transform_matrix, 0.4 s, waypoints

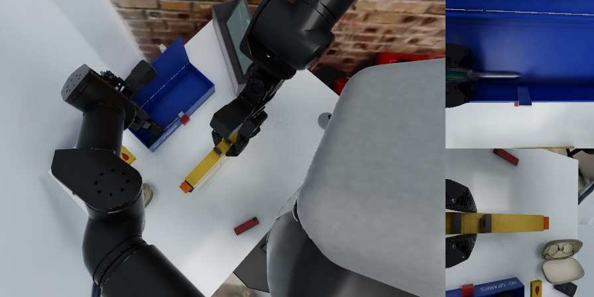R 278 -1 147, 0 51 -86, 100 1 1, 30. L 472 77 20, -36 -17 -92, -93 1 36, 8. Camera 183 100 854, 13 -14 -98, -72 -69 0
right matrix: -0.011 1.000 0.003 0.278 0.861 0.008 0.508 -0.001 0.508 0.008 -0.861 0.147; gripper: 0.030
left matrix: 0.055 -0.932 -0.359 0.472 -0.985 0.008 -0.172 0.077 0.163 0.363 -0.917 0.020; gripper: 0.008

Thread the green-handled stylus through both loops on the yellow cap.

right matrix: -0.010 1.000 0.003 0.278 0.861 0.007 0.508 -0.001 0.508 0.008 -0.861 0.147; gripper: 0.000
left matrix: 0.044 -0.953 -0.299 0.476 -0.986 0.007 -0.166 0.071 0.160 0.302 -0.940 0.024; gripper: 0.000
